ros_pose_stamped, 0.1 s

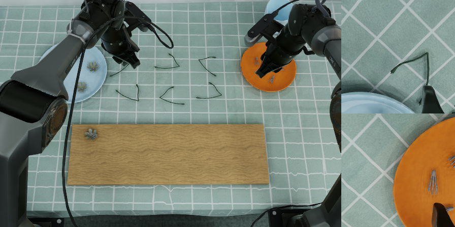R 397 -262 67, 10 9 -99, 69 -72 0, 14. L 430 101 64, 4 -6 -100, -77 -64 0, 21. Camera -2 10 847, 34 -3 -94, -3 -100 2
right_pose: {position: {x: 0.3974, y: -0.2622, z: 0.0674}, orientation: {x: -0.926, y: -0.372, z: -0.064, w: 0.024}}
right_gripper: {position: 0.0145}
left_pose: {position: {x: 0.4300, y: 0.1008, z: 0.0645}, orientation: {x: 0.904, y: -0.426, z: 0.032, w: 0.017}}
left_gripper: {position: 0.0208}

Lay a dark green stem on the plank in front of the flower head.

right_pose: {position: {x: 0.3973, y: -0.2621, z: 0.0675}, orientation: {x: -0.926, y: -0.372, z: -0.065, w: 0.024}}
right_gripper: {position: 0.0150}
left_pose: {position: {x: 0.4252, y: 0.1063, z: 0.0324}, orientation: {x: 0.910, y: -0.414, z: 0.033, w: 0.016}}
left_gripper: {position: 0.0220}
